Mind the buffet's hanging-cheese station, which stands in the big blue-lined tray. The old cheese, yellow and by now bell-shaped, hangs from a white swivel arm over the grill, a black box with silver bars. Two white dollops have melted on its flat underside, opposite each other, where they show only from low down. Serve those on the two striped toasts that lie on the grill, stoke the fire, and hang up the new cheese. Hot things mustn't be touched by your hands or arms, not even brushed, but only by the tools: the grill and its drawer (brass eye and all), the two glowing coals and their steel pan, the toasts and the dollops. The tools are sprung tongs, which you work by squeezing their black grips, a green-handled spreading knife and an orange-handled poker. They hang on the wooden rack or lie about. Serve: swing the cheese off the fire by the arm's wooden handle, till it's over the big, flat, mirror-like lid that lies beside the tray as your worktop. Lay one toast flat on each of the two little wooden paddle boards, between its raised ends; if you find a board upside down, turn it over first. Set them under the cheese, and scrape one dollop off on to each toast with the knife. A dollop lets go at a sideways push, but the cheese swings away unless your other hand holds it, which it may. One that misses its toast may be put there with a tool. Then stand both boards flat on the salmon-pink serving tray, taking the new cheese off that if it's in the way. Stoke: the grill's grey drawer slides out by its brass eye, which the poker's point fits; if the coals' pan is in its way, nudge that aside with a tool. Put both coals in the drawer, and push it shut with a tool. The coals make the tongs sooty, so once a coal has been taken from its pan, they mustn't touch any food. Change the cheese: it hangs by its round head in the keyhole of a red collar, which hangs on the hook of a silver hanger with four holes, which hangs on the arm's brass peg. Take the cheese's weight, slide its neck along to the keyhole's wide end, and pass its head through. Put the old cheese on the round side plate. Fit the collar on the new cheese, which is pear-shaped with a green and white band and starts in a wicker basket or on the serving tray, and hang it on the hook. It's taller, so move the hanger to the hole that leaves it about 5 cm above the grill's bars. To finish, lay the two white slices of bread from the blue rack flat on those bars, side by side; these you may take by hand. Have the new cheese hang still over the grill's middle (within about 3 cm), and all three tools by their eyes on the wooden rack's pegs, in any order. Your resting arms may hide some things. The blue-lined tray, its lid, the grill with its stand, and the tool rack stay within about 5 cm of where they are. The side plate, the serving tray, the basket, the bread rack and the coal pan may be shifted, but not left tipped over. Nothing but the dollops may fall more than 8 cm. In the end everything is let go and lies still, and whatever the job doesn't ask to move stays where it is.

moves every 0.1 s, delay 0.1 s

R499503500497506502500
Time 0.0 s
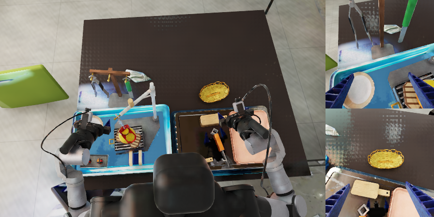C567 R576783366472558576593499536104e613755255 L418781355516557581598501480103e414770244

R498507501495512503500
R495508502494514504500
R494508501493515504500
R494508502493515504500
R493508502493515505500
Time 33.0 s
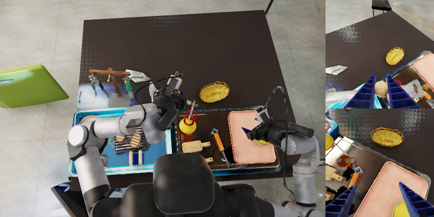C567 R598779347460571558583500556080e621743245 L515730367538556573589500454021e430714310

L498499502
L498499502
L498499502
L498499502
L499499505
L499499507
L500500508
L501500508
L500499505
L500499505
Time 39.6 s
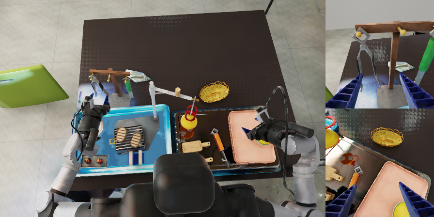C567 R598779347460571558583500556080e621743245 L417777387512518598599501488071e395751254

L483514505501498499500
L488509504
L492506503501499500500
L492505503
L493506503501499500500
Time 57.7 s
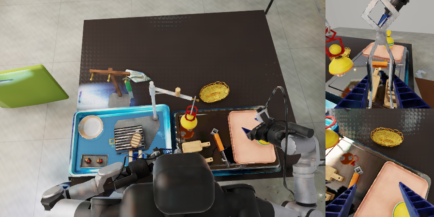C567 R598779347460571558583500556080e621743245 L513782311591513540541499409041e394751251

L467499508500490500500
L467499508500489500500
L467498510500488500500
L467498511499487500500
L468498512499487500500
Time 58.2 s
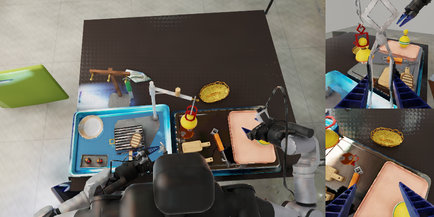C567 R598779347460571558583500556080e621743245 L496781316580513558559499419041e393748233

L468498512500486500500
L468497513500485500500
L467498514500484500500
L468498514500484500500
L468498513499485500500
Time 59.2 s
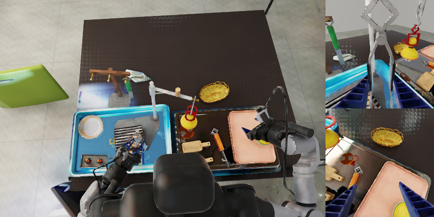C567 R598779347460571558583500556080e621743245 L467779329546514588589497454041e406751209

L487499505500494501500
L490499504500496500500
L491499504500496500500
L491500503500496500500
L493500502500496500500
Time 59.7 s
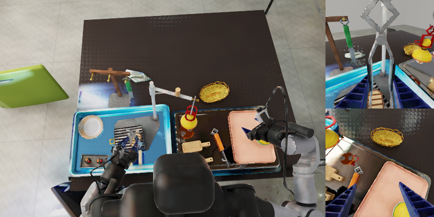C567 R598779347460571558583500556080e621743245 L462779331538514591592498462041e410753207

L494500502500497500500
L494499502500497500500
L493499503
L494500502500497500500
L497500501e506503497
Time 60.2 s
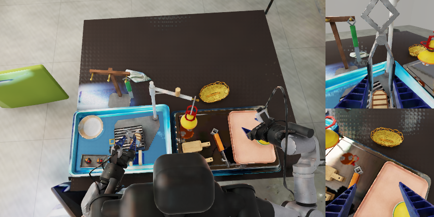C567 R598779347460571558583500556080e621743245 L459778332533514593594498467041e412754206

hold
hold
hold
hold
L502507508500499500505
L505514516500498500505
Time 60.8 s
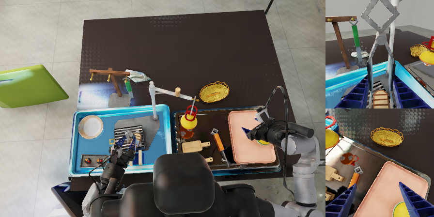C567 R598779347460571558583500556080e621743245 L459779333532514594595498468043e414756206

L506517515500498500500
L505517510
L503516505
L502515502e511507501
L501509501501499500494e508504499
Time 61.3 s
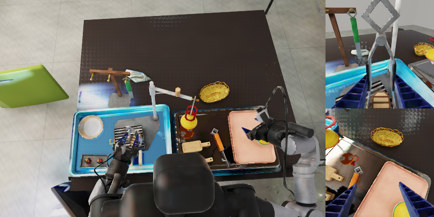C567 R598779347460571558583500556080e621743245 L461788338530514594595498470046e419762209

L499503501500499500494
L501501500500500500494
hold
hold
hold
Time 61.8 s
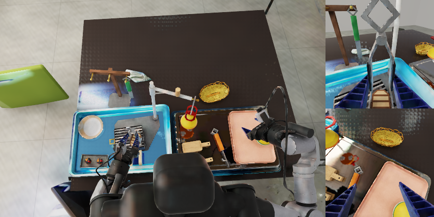C567 R598779347460571558583500556080e621743245 L461789338529514595596498471041e420763209

L501487500
L501475500
L501467500
L500468499
L501481500
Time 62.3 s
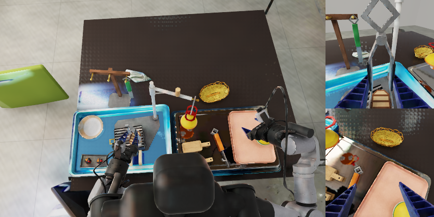C567 R598779347460571558583500556080e621743245 L461778338529514595596498471041e416761210

L501493500
hold
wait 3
L512502499500506500500
L525503497500512500500
L532505496500514500500
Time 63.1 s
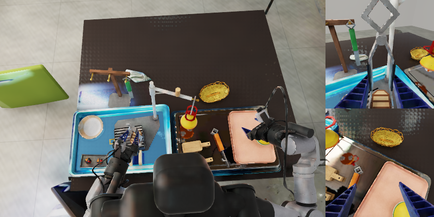C567 R598779347460571558583500556080e621743245 L466777337537514592593498463041e411759214

L535505496500515500500
L535505496500516500500
L535505496500516500500
L535506496500516501500
L535505496500516501500
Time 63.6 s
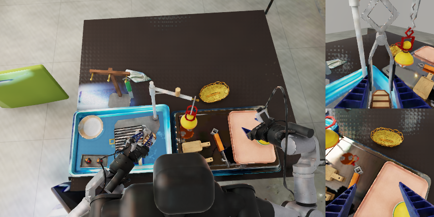C567 R598779347460571558583500556080e621743245 L484779335561514578579498439041e400756229

L535505496501515500500
L535505496501515500500
L534506496500516500500
L534505497500516500500
L534506497500515501500
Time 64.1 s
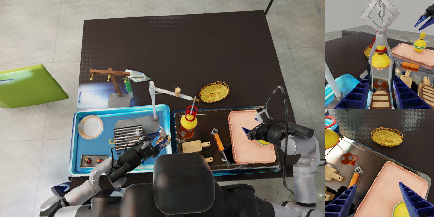C567 R598779347460571558583500556080e621743245 L502782333581513558559497419041e396753251

L535506496501516501500
L534505496501516501500
L533506496500515501500
L520504497500509500500
L517503499500508500500
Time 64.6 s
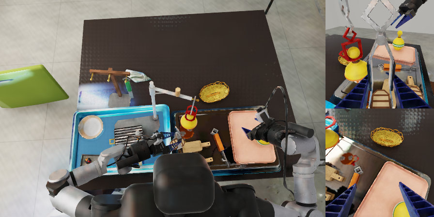C567 R598779347460571558583500556080e621743245 L518784330592513536537498407041e400749273

L520504498500509500500
L520502498501509500500
L513503499500506500500
L510502500500505501500
L510502499501504500500
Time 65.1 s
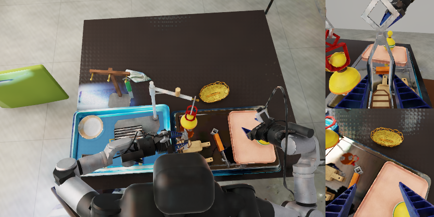C567 R598779347460571558583500556080e621743245 L526785329596514524524497403041e405747282

L509501499501504500500
L507502498500504500500e507495511
L507501500500503500500
L507502499500503500500
L506501499
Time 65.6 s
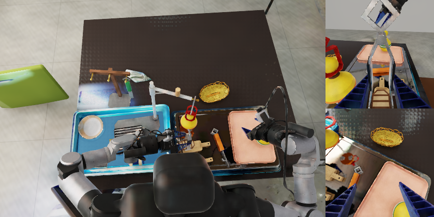C567 R598779347460571558583500556080e621743245 L530786329597513518518497402041e408745287

L506501500500503500500
L504501500
hold
hold
hold
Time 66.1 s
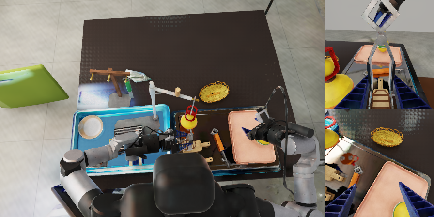C567 R598779347460571558583500556080e621743245 L531786329598513515516497401041e411746289

hold
L507508500
L513516501
L512520501
L509520502
L504516501
L501513500
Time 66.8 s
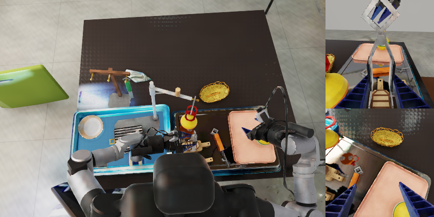C567 R598779347460571558583500556080e621743245 L537794329598513515516497401041e416750290

L499508500500499501505
L500503499500500501505
L500501500
hold
hold
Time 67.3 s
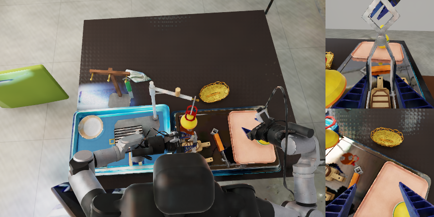C567 R598779347460571558583500556080e621743245 L537796329598514515516498401046e417751290

hold
L499493500
L499486500
L500480500
L500477500
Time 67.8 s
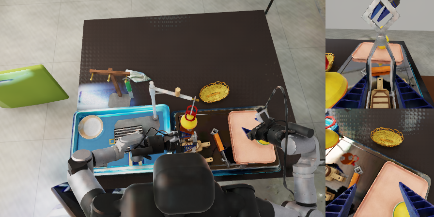C567 R598779347460571558583500556080e621743245 L536791329598514515516497401046e415749291

L500476500501500499494
L500478501501500499494
L500487501500500500495
L500495501
hold
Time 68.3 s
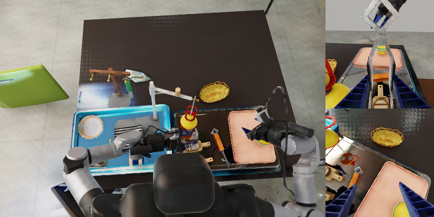C567 R598779347460571558583500556080e621743245 L537783329598513515515498401041e412745291

hold
hold
R496504499497506502500 L488499505500495500500
R492508497493511504500 L477498511500491500500
R487511496491512504500 L471498513499489500500
R487511496490514503500 L470496514499489500500
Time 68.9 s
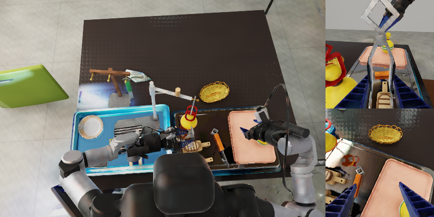C567 R595782346465574557590509543080e621743246 L529783333596514525526498403041e407745286

R485510496490514504494 L469496514500489500500
R485511495491513504494 L468497514500489500500
R486511496490513504494 L468497514499489499500
R486511496490513504500 L468497514500488499500
R487510496491514504500 L468497514500488500500
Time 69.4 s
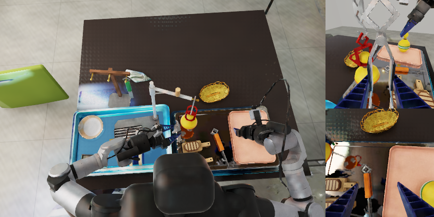C567 R589788344474582551597522514073e621743250 L513781341589514544545498411041e399747274

R486511495490514504500 L468497514500488500500
R486510496490514504495 L468496515500489500500
R486510497490514504495 L468497514500489500500
R486511496490513504495 L467497514500488500500
R487511496490513504500 L467498514500488500500
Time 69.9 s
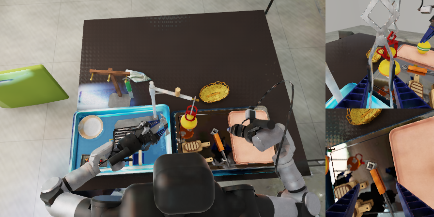C567 R582793341480589541594529483067e620745258 L496779348578514561562498422041e395749261

R487511496490514504500 L468497514500489500500
R486511496490515504500 L469496514500489500500
R486511496490515504495 L468496514500489500500
R486511496490514504495 L468497514500488500500
R487511497490514505495e497498514 L468498514500488500500
